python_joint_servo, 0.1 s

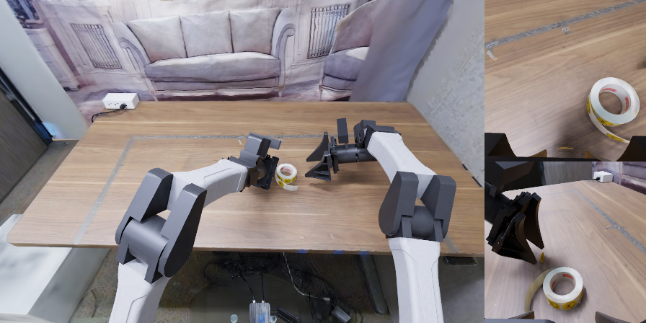R joints -8 156 142 -64 -71 -72, 551 -178 57, 20 93 -32, 97 -24 -9, 74. L joints -28 132 98 -8 -4 -2, 518 -15 28, 67 -29 -68, -40 -92 -1, 46. Camera 25 28 638, 69 2 -72, 1 -100 -1
right.servo_j([-0.138, 2.729, 2.481, -1.116, -1.232, -1.256])
right.gripper.move(0.074)
left.servo_j([-0.490, 2.306, 1.704, -0.147, -0.065, -0.042])
left.gripper.move(0.046)

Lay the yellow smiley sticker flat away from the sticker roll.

right.servo_j([-0.137, 2.741, 2.495, -1.133, -1.234, -1.268])
left.servo_j([-0.493, 2.280, 1.633, -0.007, -0.070, -0.041])
